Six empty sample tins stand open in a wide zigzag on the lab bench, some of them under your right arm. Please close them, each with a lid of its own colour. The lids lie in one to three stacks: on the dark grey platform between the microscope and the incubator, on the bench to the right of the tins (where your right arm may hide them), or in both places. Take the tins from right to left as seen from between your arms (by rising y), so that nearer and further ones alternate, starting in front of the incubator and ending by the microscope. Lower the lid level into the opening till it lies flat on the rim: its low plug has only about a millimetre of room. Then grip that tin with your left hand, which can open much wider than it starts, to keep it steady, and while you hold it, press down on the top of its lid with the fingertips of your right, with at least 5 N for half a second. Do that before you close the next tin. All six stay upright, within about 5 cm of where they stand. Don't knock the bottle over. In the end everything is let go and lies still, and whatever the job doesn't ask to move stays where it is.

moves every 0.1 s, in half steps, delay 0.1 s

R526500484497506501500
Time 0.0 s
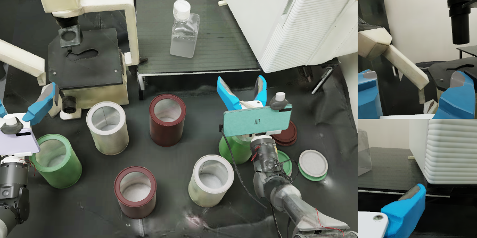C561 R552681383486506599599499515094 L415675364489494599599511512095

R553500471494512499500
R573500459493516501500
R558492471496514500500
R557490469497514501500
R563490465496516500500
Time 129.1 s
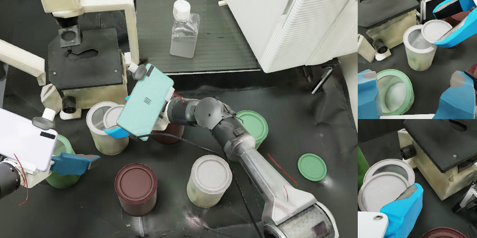C561 R470689353428562531539500592084 L447681327529572563591499459094

R486494493
R490494493
R491494495
R492494494
R492494494
R494496495
R495496497
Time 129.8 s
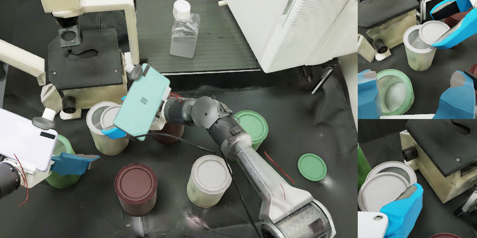C561 R468689353427562530538500593084 L447681327529572563591499459094

R496496498
R498496499
hold
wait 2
R492500507
R486502513501500503490
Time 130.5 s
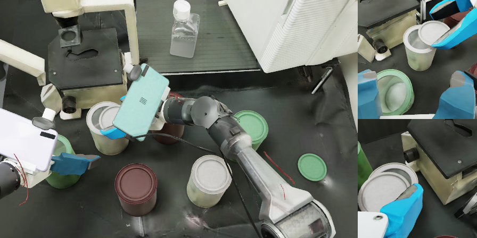C561 R468688352427561529537500593084 L447681327529572563591499459094

R483504516503498504490
R485506515
R488506514
R488508514
R488508514
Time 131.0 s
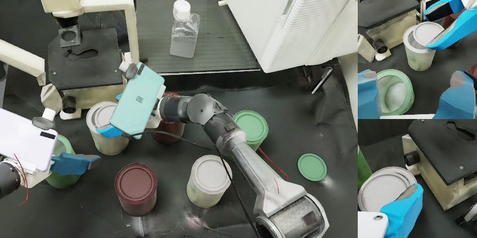C561 R465689354425560528535500594084 L447681327529572563591499459094

R490508515
R494504515
R500500513
R502498514
R501498512
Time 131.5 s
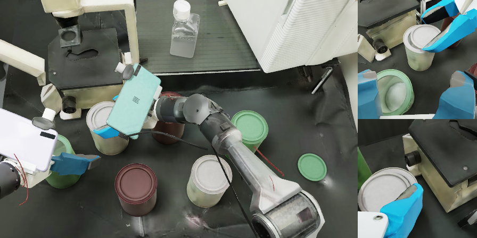C561 R463691354425561527535501594084 L447681327529572563591499459094

R501496512
R502498513
R502498510
R501500507
hold
hold
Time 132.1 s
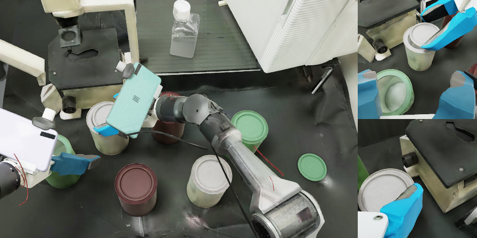C561 R463691355425560529536499593084 L447681327529572563591499459094

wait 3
R492502503
R482506504500498500490
R482508504
R487510502
R493508501
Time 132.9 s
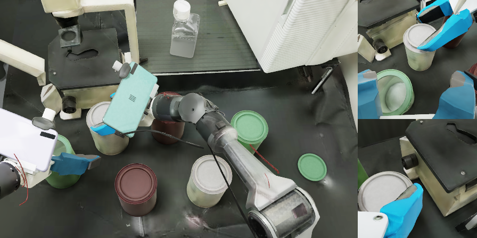C561 R461691356425560529535499594084 L447681327529572563591499459094

R497504501
hold
hold
R500500500500498500514
R500500500500498500511
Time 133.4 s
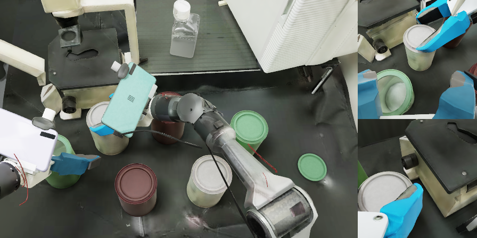C561 R460692356425560529535499594085 L447681327529572563591499459094

R501502498500498500507
R502502496
R502504496
R502504496
R502504496
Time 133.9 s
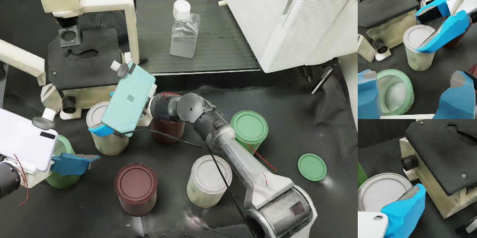C561 R460692357425559529535499594093 L447681327529572563591499459094

R500504496
R503494495 L512512524
R507486495 L525526547500504500500
R508480497 L531530561
R514478503500504500460 L531530570503502499500
R522476509500506500460 L534526574504502500500
R524476510500506500460 L532522573507502499500
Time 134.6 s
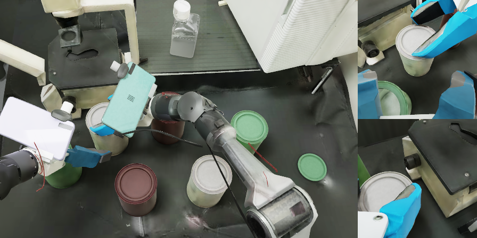C561 R460691356425560527534500594068 L452689335531574560590499456094

R518480505500504500460 L529530569505502498500
R511482501500502500460 L528536568505500498500
R506484501502502501472 L528538564505500498500
R505482503502502501491 L526530554505500498500
R504484505 L521520547506500497500
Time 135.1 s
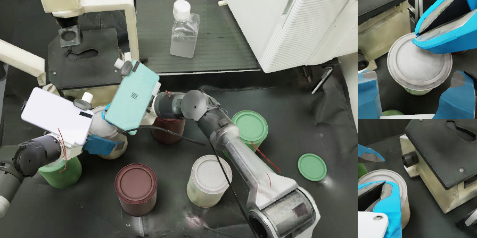C561 R462691356426561527535501594000 L458700347531575559589499454094

R504484505 L515510540506500497500
R504486505 L513504536506500497500
R504490502 L508498524505498498500
R502494501 L505496516
R502508501 L504494509503500499488
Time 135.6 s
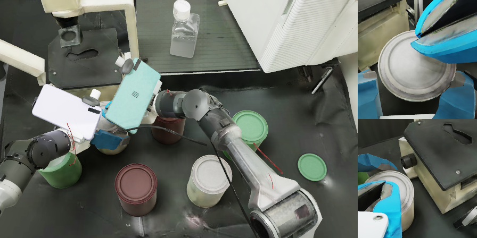C561 R463689356426561529536500593000 L461704352532573560588499453094

R500522500 L501494507503500499488
R500526500 L501494507503500499489
R502530501 L501494507503498499489
R502528505 L499494506503498499489
R501528507 L500494504
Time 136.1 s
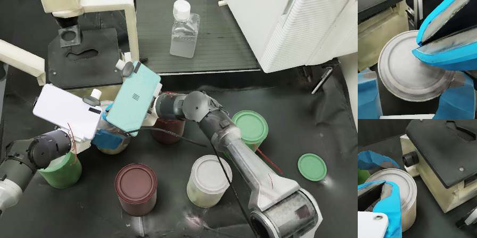C561 R463691355425561528535501594000 L461704353532573560588499453094

R501528507 L500496504
R503532508 L500496504
R504532505 L500496504
R504538502 L499496502
R506544501 L499496502
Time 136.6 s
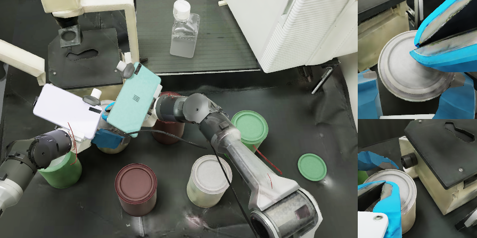C561 R462691356424559529536500593000 L461704353532573560589499454094

R506544501
R507542499498500495500
R507544499497500494500
R508544497497500494500
R508542497497502494500
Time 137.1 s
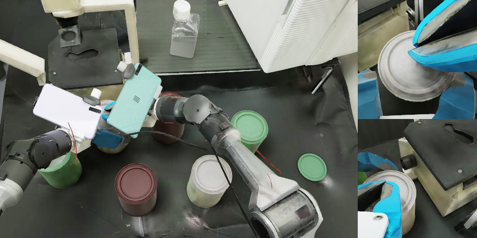C561 R462691357424558530536499593000 L461704353532573560589499454094

R507542499497502494500
R505540498497500494500
R506538497497500494500
R506536497497498494500
R506534497497498494500
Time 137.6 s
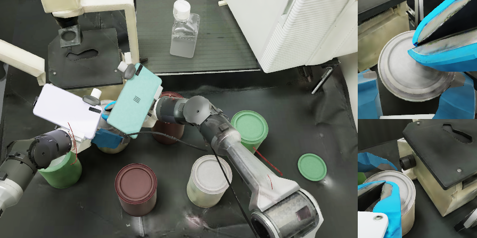C561 R462691357424557531537499593000 L461704353532573561589499454094

R506534497497498494500
R506534497497498494500
R505532496497498494500
R505530496497500494500
R505530496496500495500
R505530496496500495500
R506530497497500494500
R505530496497498494500
R505530496496498495500
R505530496496498495500
R505530496497498494500
R505530496496500495500
R505530496496500495500
R505526496496500495500 L500498500500500500514
R505520496497498494500
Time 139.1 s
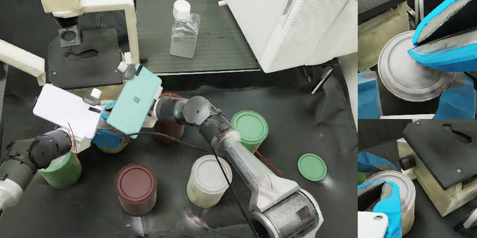C561 R462691357424557531537499593000 L461704353532573561589499454094

R505490496496498495500
R505460496496498495500
R505456496496498495500
R501428494 L493484483
R497396494 L484464469
